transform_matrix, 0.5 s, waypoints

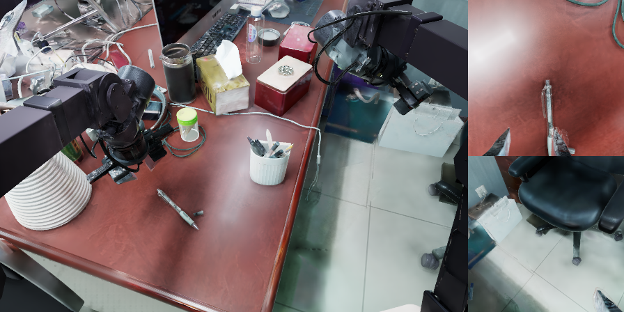R 387 -398 241, 14 -85 -50, -98 -8 -16, 87. L 385 123 114, 23 0 -97, 44 -89 11, 29. Camera -32 36 606, 64 -15 -76, -23 -97 0
right matrix: -0.095 -0.985 0.145 0.387 -0.518 -0.075 -0.852 -0.398 0.850 -0.156 -0.503 0.241; gripper: 0.087
left matrix: 0.869 0.436 0.235 0.385 0.449 -0.893 -0.005 0.123 0.208 0.110 -0.972 0.114; gripper: 0.029

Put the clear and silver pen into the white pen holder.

right matrix: -0.087 -0.986 0.142 0.389 -0.517 -0.078 -0.853 -0.398 0.852 -0.147 -0.503 0.239
left matrix: 0.857 0.514 -0.039 0.397 0.513 -0.858 -0.041 0.100 -0.055 0.015 -0.998 0.089; gripper: 0.028
